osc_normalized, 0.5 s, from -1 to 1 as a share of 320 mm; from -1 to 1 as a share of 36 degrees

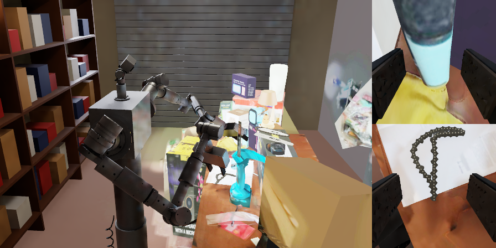R 447 32 73, 23 45 -87, 90 -44 1, 61. L 579 467 60, 66 44 -61, 71 -62 32, 51. Base. Head 12 42. Camera 474 -1288 781, -12 93 -34, 99 13 0

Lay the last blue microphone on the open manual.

[0.000, 0.000, 0.000, 0.000, 0.000, 0.000, -0.53, 0.041, 0.029, -0.039, 0.000, 0.004, 0.001, -0.12, 0.000, 0.000, 0.000, 0.000, 0.000]
